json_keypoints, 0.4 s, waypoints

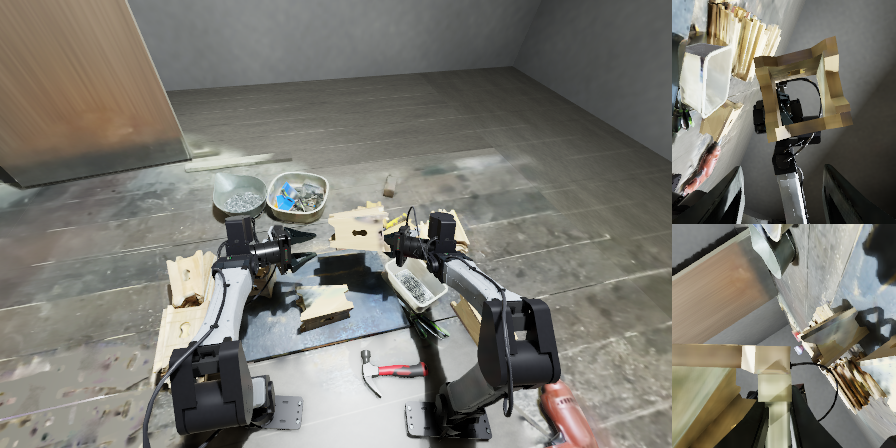R 385 -46 233, 35 91 -23, -53 -1 -85, 11. L 327 128 273, 41 -90 -18, 42 1 91, 53. Camera -121 55 862, 67 1 -75, 4 -100 2
{"right": {"points": [343.1, -154.8, 260.5, 393.2, -45.6, 246.3, 376.5, -45.9, 219.6]}, "left": {"points": [278.4, 235.4, 294.6, 342.6, 128.3, 306.1, 312.0, 127.4, 240.4]}}

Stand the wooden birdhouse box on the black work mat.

{"right": {"points": [343.6, -151.5, 270.4, 382.8, -37.9, 262.0, 374.3, -38.1, 243.9]}, "left": {"points": [279.6, 235.2, 294.9, 343.1, 127.7, 305.7, 312.9, 127.4, 240.4]}}
